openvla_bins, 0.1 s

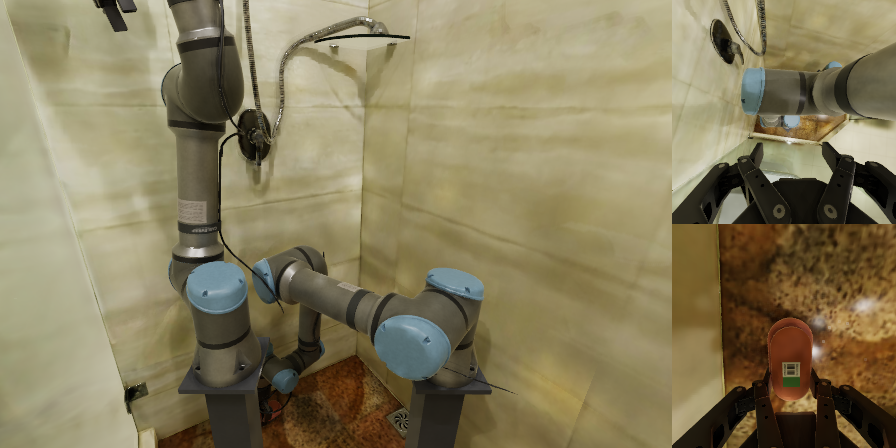R -282 725 1156, -7 95 30, 62 28 -74, 54. L -353 -338 518, 28 88 40, 66 13 -74, 87. Camera 1112, 1 -94 -35

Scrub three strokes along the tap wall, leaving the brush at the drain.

132 127 130 128 128 127 37 128 128 128 128 128 128 255
